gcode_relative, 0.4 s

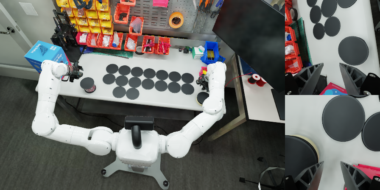R 522 -484 63, 9 1 -100, 98 20 9, 32. L 495 448 222, 50 -17 -85, -80 27 -53, 32. Camera -194 -13 1202, 48 1 -88, 5 -100 2

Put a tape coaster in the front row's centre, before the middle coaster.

T1 G91 G1 X-9.8 Y-0.3 Z-5.1 A0.0 B0.0 C0.0 S31.9
T2 G91 G1 X0.0 Y0.0 Z0.0 A0.0 B0.0 C0.0 S32.0
